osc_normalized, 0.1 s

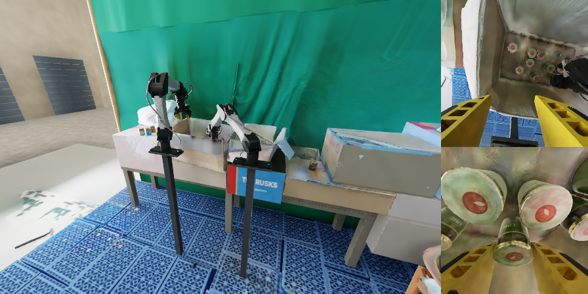R 319 62 193, -7 -3 -100, 26 -97 1, 48. L 321 317 479, 27 4 -96, 14 -99 0, 64. Camera -818 -370 767, 88 30 -38, 32 -95 0

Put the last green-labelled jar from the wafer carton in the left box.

[-0.005, -0.006, -0.011, -0.004, 0.002, 0.000, 0.24, 0.000, 0.000, 0.000, 0.000, 0.000, 0.000, -0.36]
